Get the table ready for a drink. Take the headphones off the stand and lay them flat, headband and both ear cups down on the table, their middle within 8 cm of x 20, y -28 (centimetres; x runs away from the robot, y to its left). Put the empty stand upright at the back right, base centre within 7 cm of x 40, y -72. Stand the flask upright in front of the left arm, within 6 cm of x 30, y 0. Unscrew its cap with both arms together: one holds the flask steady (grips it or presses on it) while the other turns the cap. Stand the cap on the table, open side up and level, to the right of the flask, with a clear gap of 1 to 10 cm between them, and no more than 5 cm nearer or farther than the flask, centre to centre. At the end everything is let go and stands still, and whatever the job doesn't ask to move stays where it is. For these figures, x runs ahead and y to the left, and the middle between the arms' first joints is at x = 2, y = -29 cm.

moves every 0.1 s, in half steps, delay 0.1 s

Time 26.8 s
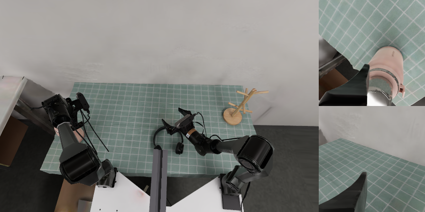C560 R513700354438520576578503562099 L398694347487596525550529418099

R443498490507492503500 L433484484495506515500
R451498492507494503500 L440494487493506510500
R457498494505494502500 L446502489492506508500
R459496493505496502500 L449504493493504506500
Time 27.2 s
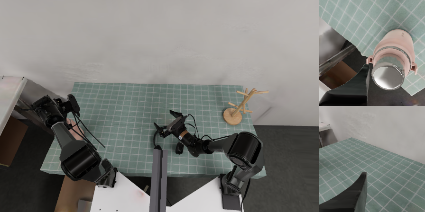C560 R503702351434519572574502567099 L388691344480595524545531416099

R467494496505496502500 L457504494494504504500
R473494497505498502500 L462502496494502504500
R477494498505498502500 L469502497496502505500
R480492500505498502500 L473502497
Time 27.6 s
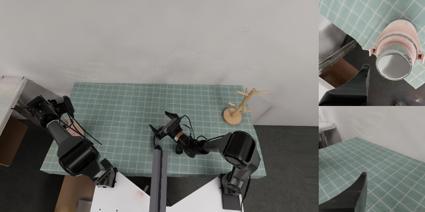C560 R498703349431519570572502570099 L382692343479595522542529414099

R480492500507498503500 L473502497497502503500
R482492501505500502500 L472500499
R481492498505498502500 L472502499497502503500
R487492501505500504500 L478502499
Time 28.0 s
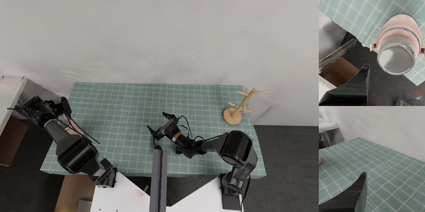C560 R495703348430519569570501571099 L379692342479595521541528413099

R492492503 L486502502
R496490505 L490500502
R496488505 L490500502
R498488505 L492500503
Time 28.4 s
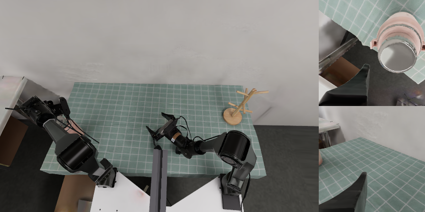C560 R494704348430518569570501571099 L377692342479596520540528413099

R498490505 L490498502
R498492504 L492500503
R499494502 L495500502
hold
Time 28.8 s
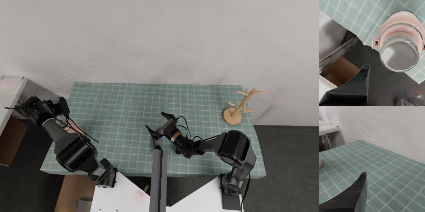C560 R493703349430516570571501571099 L377692342479596520541528413099

hold
hold
L490524513492500494500
L481550524487502485500
L484546521489500486500
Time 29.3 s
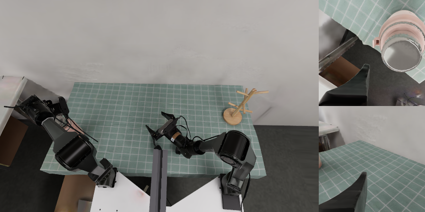C560 R493702349430516570571501571099 L375694343480596518541525412099

L496554514485502485500
L502558510484502482500
L505560504482502481500
L506558501484500482500
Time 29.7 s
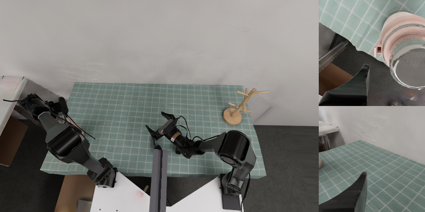C560 R493702349430516570571501571099 L372704346488599511542515411099

L507536499490500489500
L507520499492500492500
L507512499496500494500
L508508497495500496460
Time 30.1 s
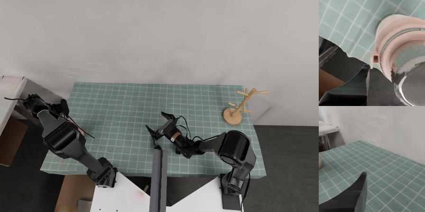C560 R493702349430516570571501571099 L372710346494600505543507410099

L510504498497500497460
L508502497497500497460
L508500501499500497460
L505500502501500498460
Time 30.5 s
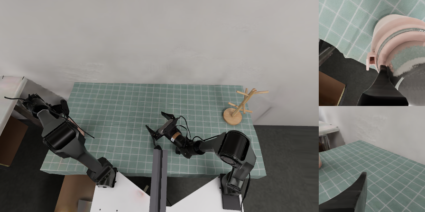C560 R493702349430516570571501571099 L373711345495600503543505410062

L505500502501500498460
L505500502501500498460
L505470502508500508490
L503440503515500515490
L503444503515500515490
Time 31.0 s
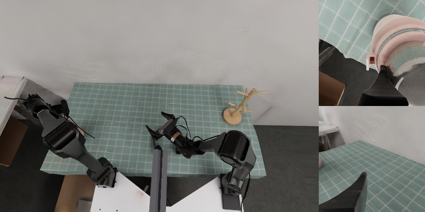C560 R493702349430516570571501571099 L373711345495600504543505410062

L498448505514502513490
L495456507512500512490
L495464507509500509490
L495464507509500509490
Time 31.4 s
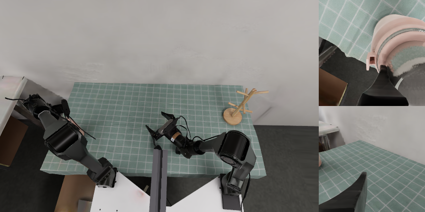C560 R493702349430516570571501571099 L374708344493600505543508410062

L495464507509500509490
L495468507509500509490
L493478506506500507490
L496486505
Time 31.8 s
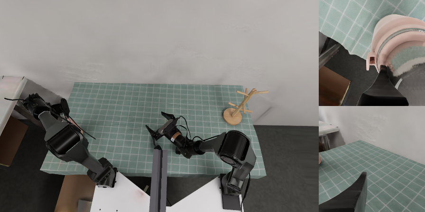C560 R493702349430516570571501571099 L374705345491599508543511410062

L496494505
hold
hold
hold
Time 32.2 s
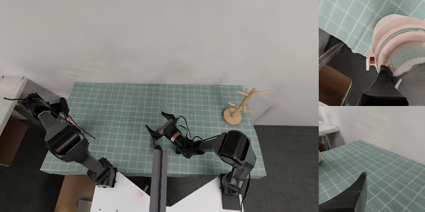C560 R493702349430516570571501571099 L373704345489599509542513410062

hold
R488504497500496500500 L527500514501502498490
R476506494500494500500 L552500530
R471508492500492500500 L564502533
R465514489501492498500 L574504530500502496490
R464516488501490498500 L576506525
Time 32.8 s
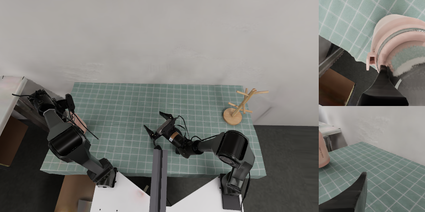C560 R490702348429515569569501572099 L381703351490599511541514410062

R466514487501490498500 L570506520
R468514488501490498500 L573506517498500499490
R466514487501490498500 L575506513
R468514488500490500500 L569506511498500499490
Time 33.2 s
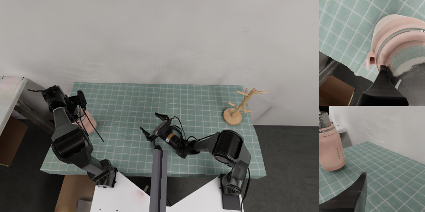C560 R485703347426515566566501575099 L394703355492599511540514409062

R466516487500490500500 L571506507
R464516486500490500500 L575506504498502499490
R466514487500492500500 L572506501
R467514485500492500500 L573508497498502499490
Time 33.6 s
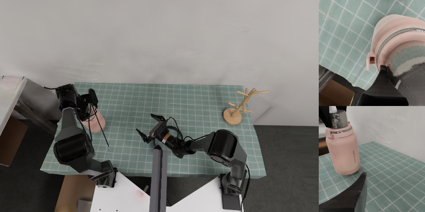C560 R480705346423514563563500578099 L407703358493599512539514409062

R465514485500490500500 L576508492
R467514485500490500500 L569508491
R467514485500490500500 L571508488500500500490
R465516485500490500500 L573508482
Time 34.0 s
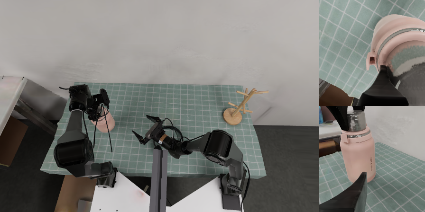C560 R475706344421513560560500580099 L421703357494599512538513408062

R469516486500490500500 L567510482500502500490
R469516486500492500500 L561516481497502501490
R471514487500492500500 L549520482496500500490
R473512488500492500500 L540520483495500502490
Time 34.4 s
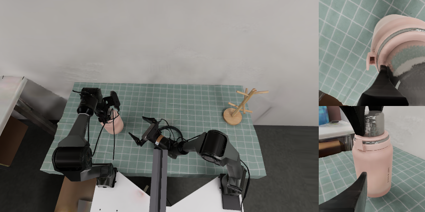C560 R470707342418513557557499582099 L433703355495599512537513408062

R477512488500492500500 L532518486
R484512491 L517514490
R485512489 L505520493494500504490
R484512491498496499500 L500524496491500505490
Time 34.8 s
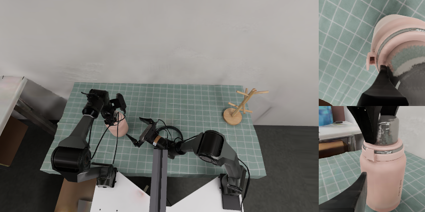C560 R467708341417512554555499584099 L439705352496599510537511408062

R484512491498494499500 L499528497489500504490
R486512492 L500532496489502504490
R486514492 L500532496488502503490
R484514491498494499500 L501532494488502503490
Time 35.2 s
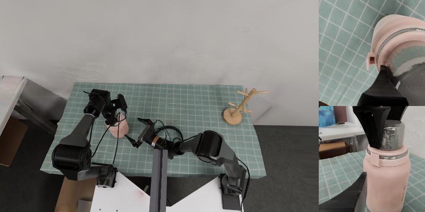C560 R465708340416511553553499585099 L440707352495600507537508407062

R486516492 L500532496489500504490
R490514493 L500526496492500503490
R493512495 L498522495494500504490
R496512494 L497518497494502504490
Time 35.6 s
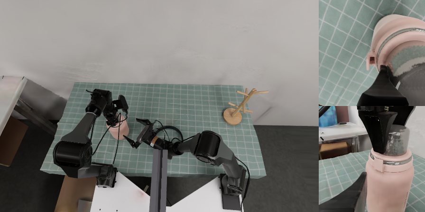C560 R463709340415511552552499585099 L440709352495600504537506407062

R498512495 L497516497494502504490
R496512494 L495516496494502504490
R498510495 L495516498495502502490
R499506497 L495514498
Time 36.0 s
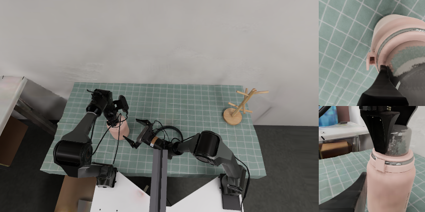C560 R463709340415511552552499586099 L440710352495600503537505407062

L495510498
L496506498
L496506498
L497506497
L499504497
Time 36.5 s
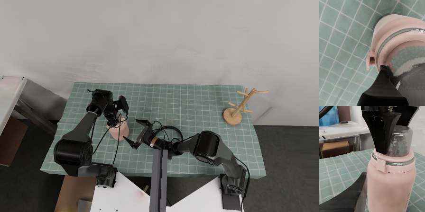C560 R463710339415511551551500586099 L440710352495600503536505407062

L499504497
L499504497
L499504497
L499504497
L499504497
L499504497
L499504497
R476510515502500505500
R452520529505500509500 L500504500
R450518530506500511500
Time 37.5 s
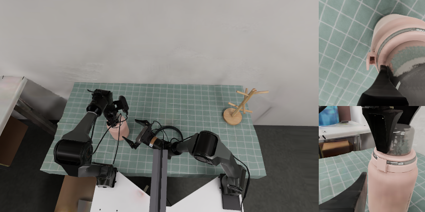C560 R460712340414511551551500586099 L440710352494600503536505407062

R447510536508500512500
R447504540508502512500
R459496532507502510500
R466494529504502506500
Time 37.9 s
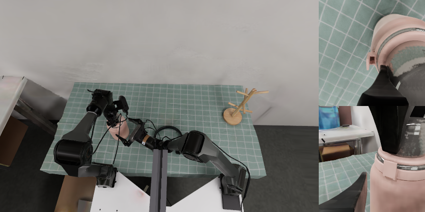C560 R451716345414506550550500586099 L440711352494600503536505407062

R466494527
R469498526
R480498520
R486498518
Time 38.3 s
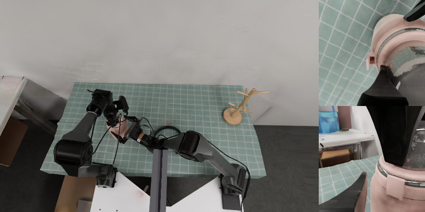C560 R445716348414504551551501586099 L440711352494600503536505407062

R486498516
R485498515
R486498516
R485498513
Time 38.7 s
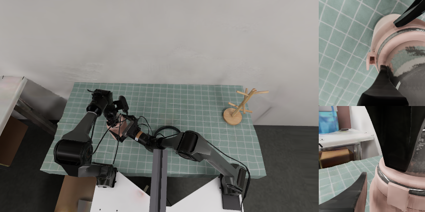C560 R443716350414504551551501586099 L440711352494600503536505407062

R485498513
R488496512
R493496510503500499460
R498496505503500499460
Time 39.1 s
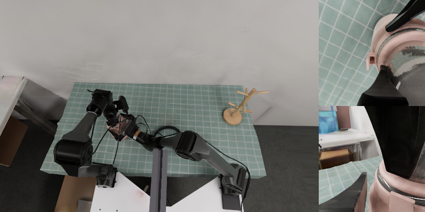C560 R441716352414504551551501586095 L440711352494600503536505407062

R497496503502500501460
R497496501502500501460
R497496501502500501460
R497496501
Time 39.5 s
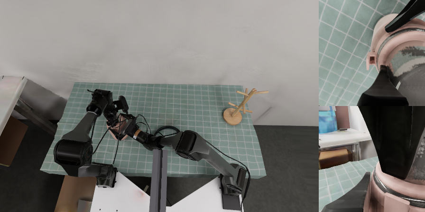C560 R441716353414504551551501586091 L440711352494600503536505407062

R497496501
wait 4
L501502498501452498490
L501502498504404495490
L501502498508364492490
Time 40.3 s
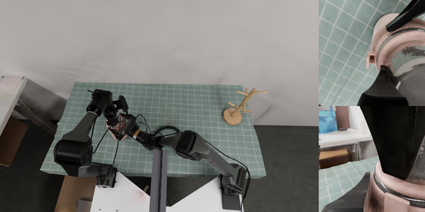C560 R440716353414504551551500586091 L440711352494600503545505411062

L502500501510348491490
L503500503510344491490
L500500504512346492490
L499502506512348492490
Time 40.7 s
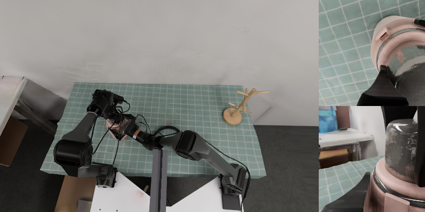C560 R440716353414504551551500586091 L441711351494600501595506470062

L497500507511348494490
L494500508511350494490
L492500508511350494490
L490500509510396498490
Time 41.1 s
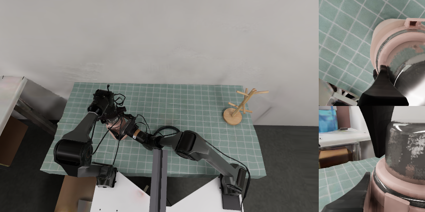C560 R440716352414504551551499586091 L442710351495600501587504548061

L488504508507436499490
L500500500500500500490
L500500500500500500490
L497500501499508502490
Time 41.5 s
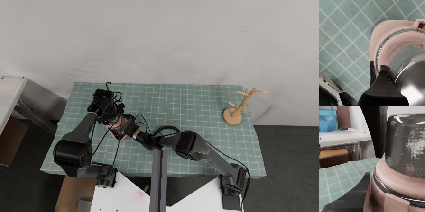C560 R440716352414504551551499586091 L442709351495600502577502564061

hold
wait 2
L497480501510498498490
L497460501518500495490
L498444504526500492490
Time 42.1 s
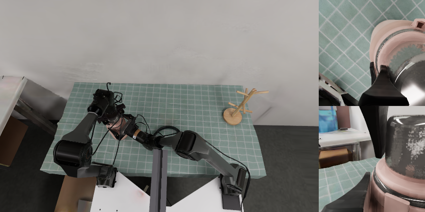C560 R440716352414504551551499586091 L442709351495600502579502562061

L499430506533500490490
L501422512535498489490
R503502503 L502418514538498488490
R504502506492502503514 L506406520549504489490
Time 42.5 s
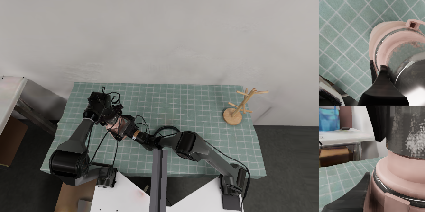C560 R439716351413503550550496587091 L441704349498599511579495561061

R502502505495502502510 L509408519554508491490
R496500498503500497508 L512422512552512497490
R495500496509498495500 L517434505548516499490
R521494481507498494500 L518446504541516501490
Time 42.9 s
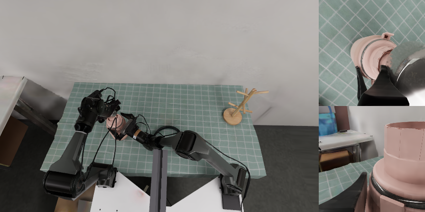C560 R440716353414504552552504586099 L442692353503592538580475554061

R548490466507498494500 L518452504535514500490
R566486455 L518458504533514499490
R549486467 L513466501525510498490
R548478466492504494500 L516464503529512498490
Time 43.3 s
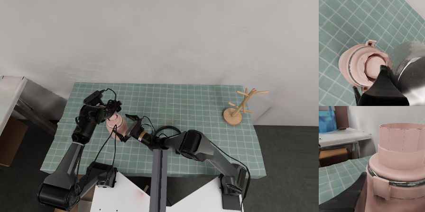C560 R449715349415505552552501585099 L445687354506584554584467544061

R556472468480508491500 L523458503536514498490
R544478474480508491500 L521462503531512498490
R542486494473512488500 L522460505534514497490
R541494507466514483500 L526458505539516495490
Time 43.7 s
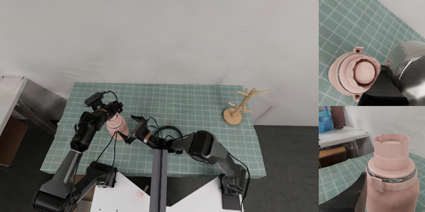C560 R456708345417511555556507583099 L448684355510575565586461532061

R548494519458516481500 L533454506544518493490
R554492526455518482500 L537452505548520495490
R559494535452518485500 L538450504548520495490
R561494540452518485500 L536450503549520493490
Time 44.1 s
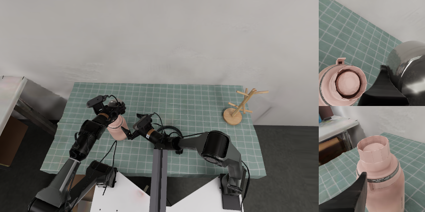C560 R464704348424529558564521574099 L453680356518560578588455515061

R559488539452514490500 L536450498548520491490
R557480538452512494500 L538450497548522491490
R555472533452506499500 L538448493547522492490
R551466527451502502500 L538448488549522493490
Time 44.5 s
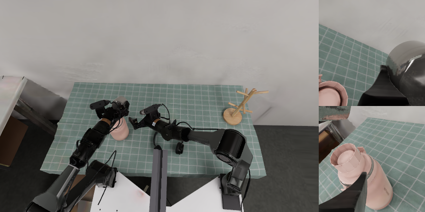C560 R474700355431547556573537558099 L458677356529540587587450494061

R547460517453498508500 L538446484549522493490
R542454508453494512500 L539446480549522493490
R533446495455488517500 L539444476548524495490
R528440486457484523500 L536444472550524496490
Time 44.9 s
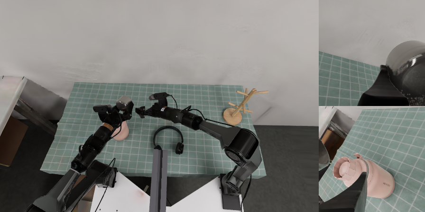C560 R482692360429556543571555544099 L464673355541519589583452472061

R519436476463480525500 L534444467550524496490
R514432469464476528500 L533444464550524496490
R506428461467474531500 L530442461548524495490
R502426457470472533500 L529442458546524494490
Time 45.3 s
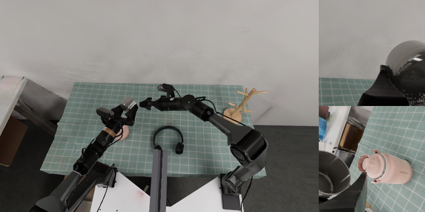C560 R486682358419552526558574534099 L470667351553497585577461450061

R495424452472472534500 L531442455546524494490
R494422449473470536500 L529444454544524493490
R491422446475470537500 L517458471530516496490
R492420444477470538500 L507470484518508499490
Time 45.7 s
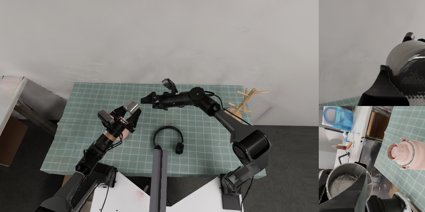C560 R486670352408539508539588525099 L475660344564476573568473432061

R479426445478470536500 L501482494509502500490
R471434448479472532500 L498486499
R472452459485476524500 L497486501
R466480472489484515500 L495488502
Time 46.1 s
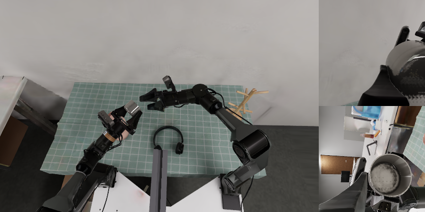C560 R484658346402520494519597518099 L476659342566473570566477429061

R461498479492488508500 L497488503
R460506482496492505500 L497488501
R465508489497494503500 L498490499
R469508495 L497492501
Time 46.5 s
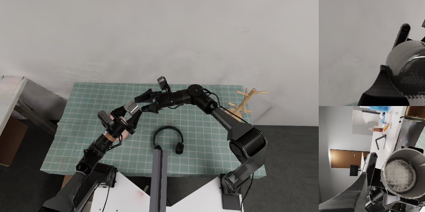C560 R478656342402515488514598515099 L476658342565472570567477429061

R473508497 L497494501
R475508498 L498496499
R477508497
R477508497
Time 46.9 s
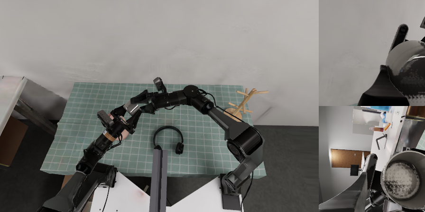C560 R475656342402515488513598515099 L476657342565472570567477429061

R482506496
R486506498497496501460
R491506500497496501460
R494508499497498501460
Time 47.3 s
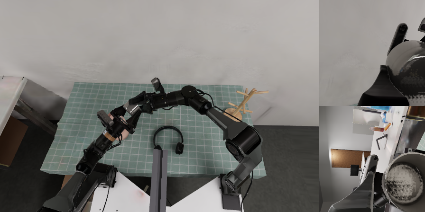C560 R473656341402515488513598515075 L476657342565472570567477429061

R495508498497498501460
R495508498497496501460
R495506498499496502460
R495506498500498500460
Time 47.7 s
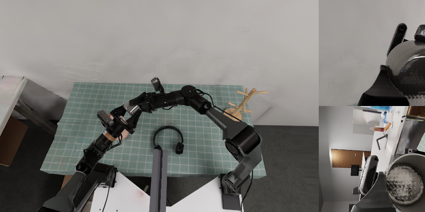C560 R473656342402515487513598514062 L476658342565472571567477429061

R495504496
R497502497
R497504497
R497502497
R497502497
R497502497
R497502497
R499502497
R497502497
L502498501500500500529
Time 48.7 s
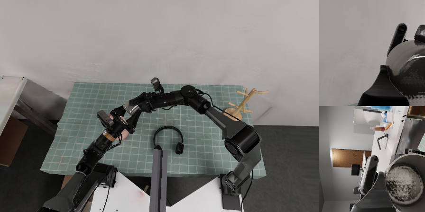C560 R472656342402514487512598514062 L476658343565472571567477430061

L502498501500500500529
L503498499500500500523
R508494508 L499502502500500500505
R510492511 L498504504
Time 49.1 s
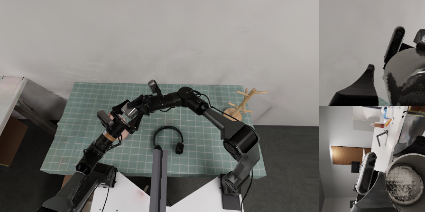C560 R470658339402515484513598514062 L476657342565471570566476429089

R510492511 L499504502
R508494508 L501508503
R524502524506500496490 L493500495
R542512543512498492490 L486490487
